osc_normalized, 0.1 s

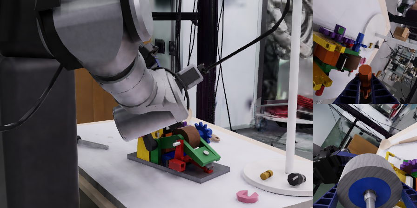R 249 11 190, 57 82 -1, 45 -32 -83, 90. L 292 73 190, 47 -62 -63, 53 -37 76, 18. Camera -261 -909 385, 47 86 -21, 88 -48 0

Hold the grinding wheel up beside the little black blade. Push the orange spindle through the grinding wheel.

[0.000, 0.000, 0.000, 0.000, 0.000, 0.000, 0.05, 0.000, 0.000, 0.000, 0.000, 0.000, 0.000, 1.00]
